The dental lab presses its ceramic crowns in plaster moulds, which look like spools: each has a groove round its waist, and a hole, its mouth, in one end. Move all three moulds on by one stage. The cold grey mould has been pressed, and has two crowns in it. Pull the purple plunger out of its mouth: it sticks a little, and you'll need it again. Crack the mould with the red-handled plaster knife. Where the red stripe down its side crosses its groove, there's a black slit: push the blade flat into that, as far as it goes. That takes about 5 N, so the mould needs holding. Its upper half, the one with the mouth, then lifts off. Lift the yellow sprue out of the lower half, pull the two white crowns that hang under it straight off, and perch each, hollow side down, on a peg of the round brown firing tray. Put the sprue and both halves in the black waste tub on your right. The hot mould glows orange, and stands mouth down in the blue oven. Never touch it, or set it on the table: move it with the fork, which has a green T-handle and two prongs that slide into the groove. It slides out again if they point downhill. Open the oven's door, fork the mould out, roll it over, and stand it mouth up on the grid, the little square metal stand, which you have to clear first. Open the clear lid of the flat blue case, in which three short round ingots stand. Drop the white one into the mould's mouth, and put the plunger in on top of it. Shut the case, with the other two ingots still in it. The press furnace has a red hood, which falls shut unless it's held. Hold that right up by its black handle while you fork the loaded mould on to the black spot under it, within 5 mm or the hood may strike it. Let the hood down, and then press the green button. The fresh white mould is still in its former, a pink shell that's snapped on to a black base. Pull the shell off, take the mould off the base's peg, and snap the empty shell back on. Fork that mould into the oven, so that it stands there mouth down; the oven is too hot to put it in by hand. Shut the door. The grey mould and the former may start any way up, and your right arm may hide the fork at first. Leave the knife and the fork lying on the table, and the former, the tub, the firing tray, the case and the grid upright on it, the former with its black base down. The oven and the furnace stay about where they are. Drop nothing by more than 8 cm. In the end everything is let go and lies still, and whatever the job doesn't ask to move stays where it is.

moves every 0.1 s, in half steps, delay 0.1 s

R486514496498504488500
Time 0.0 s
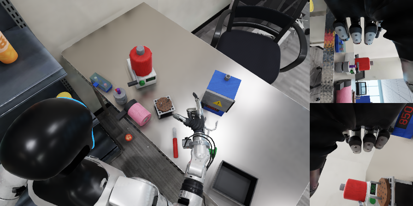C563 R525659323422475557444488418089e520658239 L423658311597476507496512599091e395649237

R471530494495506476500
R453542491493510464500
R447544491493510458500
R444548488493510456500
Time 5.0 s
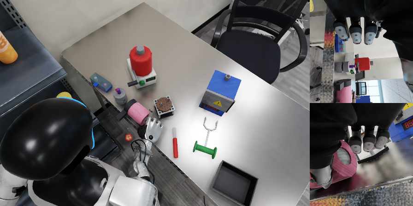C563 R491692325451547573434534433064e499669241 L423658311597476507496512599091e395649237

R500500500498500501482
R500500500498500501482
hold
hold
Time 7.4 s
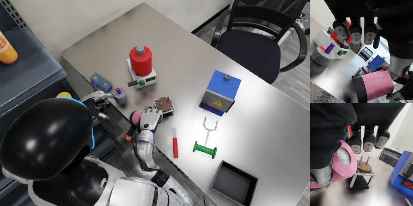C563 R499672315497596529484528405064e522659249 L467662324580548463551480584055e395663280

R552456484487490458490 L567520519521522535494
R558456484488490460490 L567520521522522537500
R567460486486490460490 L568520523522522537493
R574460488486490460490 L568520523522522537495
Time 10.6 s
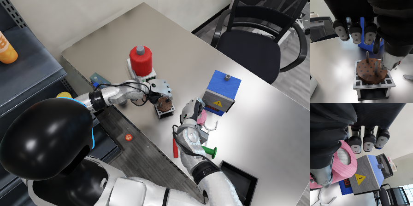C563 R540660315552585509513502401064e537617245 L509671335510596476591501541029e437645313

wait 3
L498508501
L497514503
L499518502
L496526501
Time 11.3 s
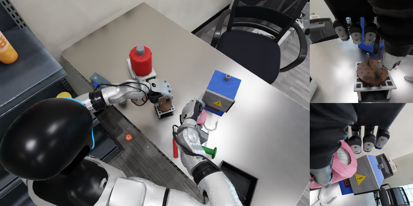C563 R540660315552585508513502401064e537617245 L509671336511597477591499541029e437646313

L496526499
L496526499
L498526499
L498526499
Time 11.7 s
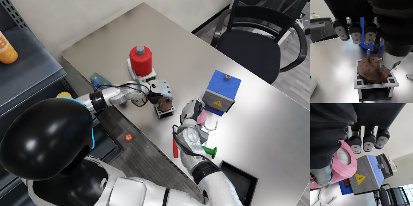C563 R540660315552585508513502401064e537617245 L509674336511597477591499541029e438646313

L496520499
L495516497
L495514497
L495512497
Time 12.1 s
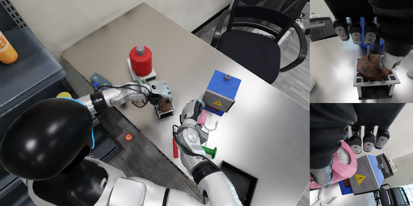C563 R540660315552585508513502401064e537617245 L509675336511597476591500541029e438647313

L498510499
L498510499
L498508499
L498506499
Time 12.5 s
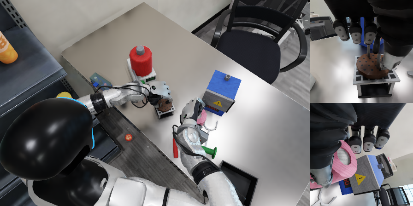C563 R540660315552585508513502401064e537617245 L509676335511597476591500541029e438647313

hold
hold
L500500500500502500473
L500500500500502500473
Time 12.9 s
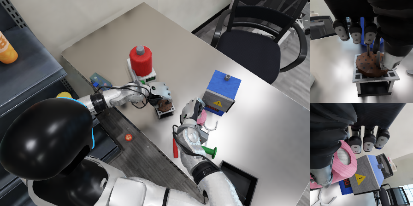C563 R540660315552585508513502401064e537617245 L509677335510596476591500541006e437647312

hold
hold
hold
hold
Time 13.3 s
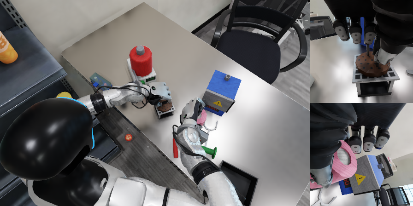C563 R540660315552585508513502401064e537617245 L509677335510597476592500540005e437647312

hold
hold
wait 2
L500490500
L500480500
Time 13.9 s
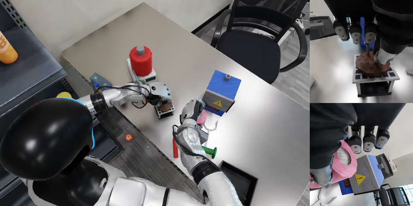C563 R540660315552585508513502401064e537617245 L509677335510597476592501540005e436647313

L473472502498490501498
L447464504499480496498
L430464503500474492498
L432466498501474491498
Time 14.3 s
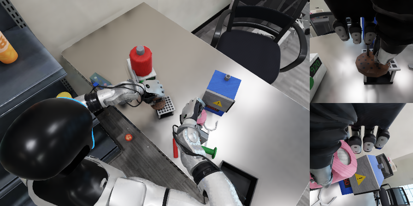C563 R540660315552585509513502401064e537617245 L499675337508596475587505549005e430649313

L433468500503474491498
L440494504505476490498
L451518505506480492498
L464530505506484492498
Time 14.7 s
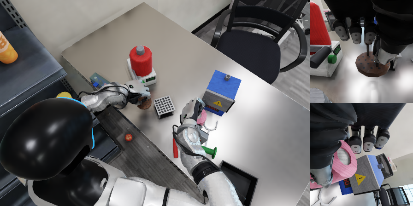C563 R540660315552585509513502401064e537617245 L487677336513596475579506561005e420653310

L478516509508490493498
L486514509508494493498
L494516508506496494498
L495520506505496494498
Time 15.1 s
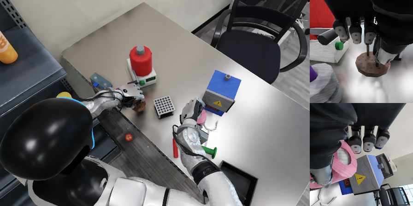C563 R540660315552585509513502401064e537617245 L483682337515596477575504566005e415656307

L495518506505496496498
L497514503505498496498
L499510502505498496498
L499508504505500496498
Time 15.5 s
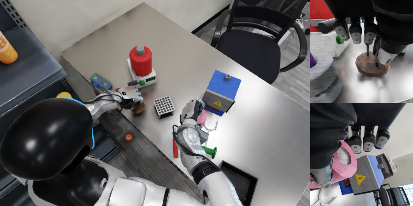C563 R540660315552585509513502401064e537617245 L482686337516596478574503567005e414657306

L501510504
L502510501
L502508501
hold
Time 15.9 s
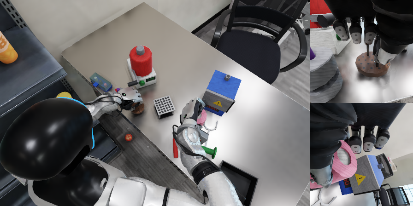C563 R540660315552585509513502401064e537617245 L481688337516596478574503567005e414658305

L502498501
L502496501
L502496501
L502496501
L502496501
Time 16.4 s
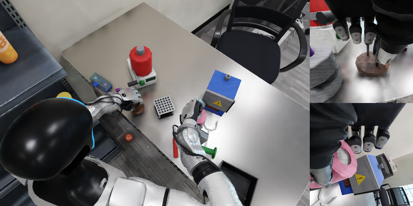C563 R540660315552585509513502401064e537617245 L481689337516596478574503567005e414658305

L502494501
L502494501
L502494501
hold
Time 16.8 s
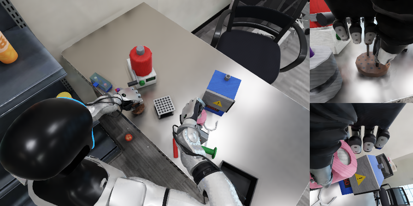C563 R540660315552585509513502401064e537617245 L482688337517596479574501567005e414658305

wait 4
L500506500
L500512500
L501518502502498499498
L501522502
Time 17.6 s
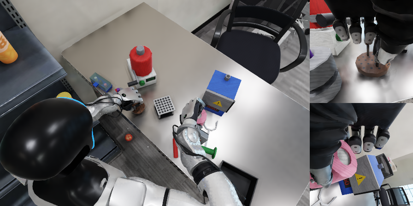C563 R540660315552585509513502401064e537617245 L482689338518596480574500567005e414659305

L500516500
L499510498
L499506498
L499506498
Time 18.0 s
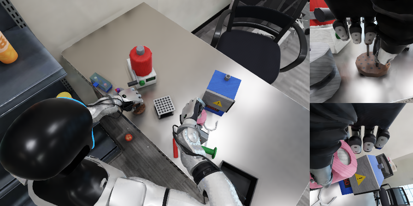C563 R540660315552585509513502401064e537617245 L482690338518596481574499567005e414659304

L499506498
L499506498
L499504498
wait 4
L500502500500500500520
L500502500500500500520
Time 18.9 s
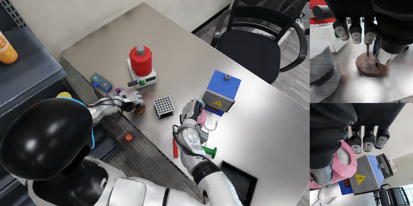C563 R540660315552585509513502401064e537617245 L482691337518596481574500567006e414659304

L500500500500500500513
hold
L498502501
L498502501
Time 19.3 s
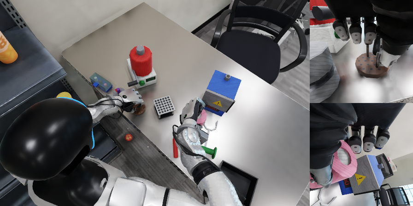C563 R540660315552585509513502401064e537618245 L482690337518596481574499567017e414659304

hold
R482498516498498501490 L498486501
R463494530498494501490 L498472501
R446494544498490501490 L505462494507506502500
R446498542494490495490 L514462490513512502500
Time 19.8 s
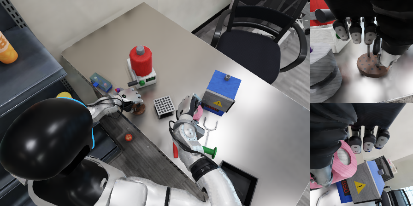C563 R534658320550586511516504401064e538623249 L482688337517597481574500567017e414659305

R443500545494490495490 L515468487516516505500
R443498545494488495490 L514478485519516509500
R443500545494488495490 L516486485521518508500
R441496547496488495490 L518490484521518508500
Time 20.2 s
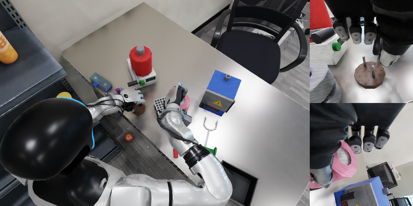C563 R523656329549586514522503403064e537631259 L484684335511599490580497560017e415657306

R458498534497492497490 L515492487516514505500
R460502533497492497490 L518490484519518509505
R454504539499492496490 L521490479526522511505
R458508534499492498490 L527488473533528513505
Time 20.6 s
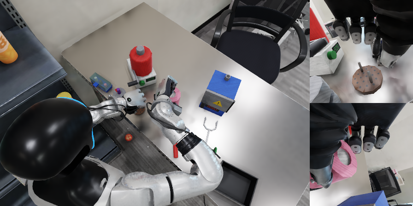C563 R515656336548587515527502404064e534635268 L487683332506600500586495551020e417657307

R481514514 L527488473534530515500
R499510502 L527488473534530515500
R492504502 L527488473534530515500
R493498504 L527490471534528515505
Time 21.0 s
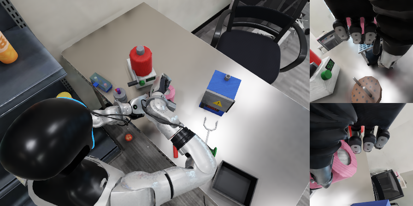C563 R514659337549586514527500404064e532637271 L491681328499598519593494535021e420655309

R492498502 L527490473534528515505
R492496502 L525490473534528515505
R490496503 L525488473534530515500
R492496502 L525488473534530515500
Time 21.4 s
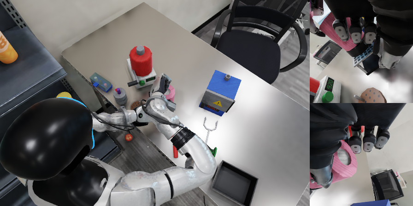C563 R513659337549586514528501404064e532637272 L496679324494592539598498519025e424654310

R494496502 L527490473534530515500
R496496501 L527490471534528515500
R496496501 L525492473532528515500
L514496485522518510500
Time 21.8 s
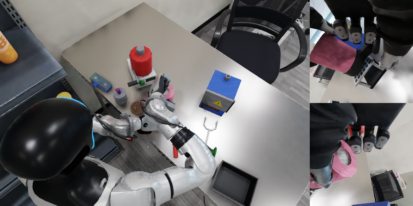C563 R513658338549586515528501404064e532637272 L501677319496582557600504501025e428652311

L514496490519514509506
L514494490519514507506
L515492489519514509500
L510496493514512506500
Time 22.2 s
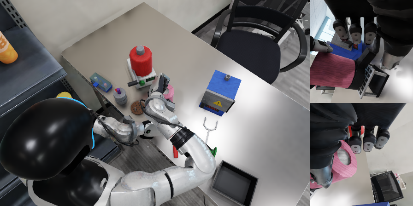C563 R513658338549586516529501404064e532637272 L503676316497575566599510493029e432650312

L510496493514510506500
L512496492514512506500
L512494492517512507500
L510494493514510506500
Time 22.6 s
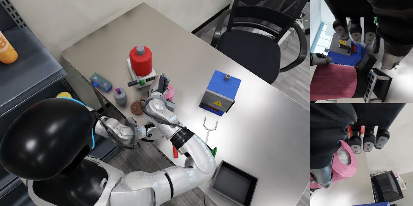C563 R513658338549586516529501404064e532637272 L505676314499570571598514487029e434649312

L507496496509506503500
L504498501
L503498503
L502496501
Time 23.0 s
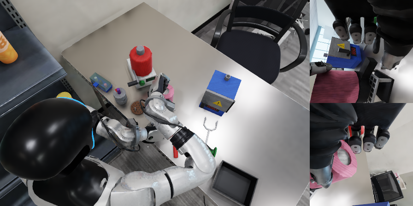C563 R513658338549586516529501404064e532637272 L505676314500567574597517485029e435649312

L502496501
L502496501
L502496501
hold
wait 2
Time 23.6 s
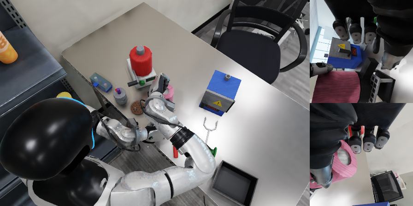C563 R512658338549586516529501404064e532637272 L505676314500567574597516485029e435649312

hold
R500506500
R501512502
R502512501
R504516501
R504518501499502498490
R504518499
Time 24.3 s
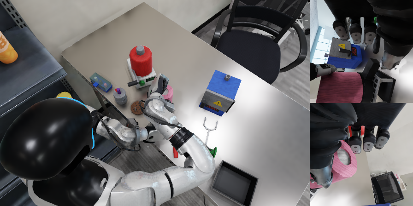C563 R512660338549586516529501404064e532638272 L505675314500567574598516485029e435649312

R504512499
R506508498
R504504499
R504504499
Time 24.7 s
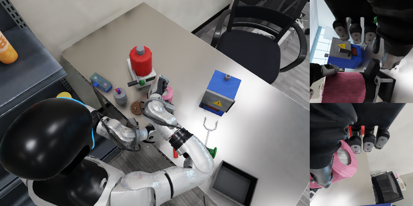C563 R512661338550585516529501404064e531639272 L505675314500567574598516485029e435649312

R504504499
R504506499
R504504499
R504504499
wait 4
L516504505501496496500
L532508509499494490500
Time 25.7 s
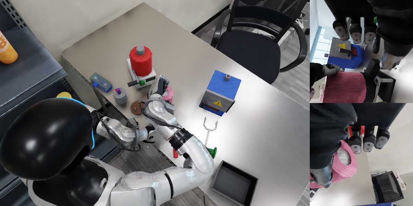C563 R512661338549585516529501404064e531639272 L506676314500567574598516485029e436649312

L534512521501494489500
L522518531500494492500
L510514524
L504514520
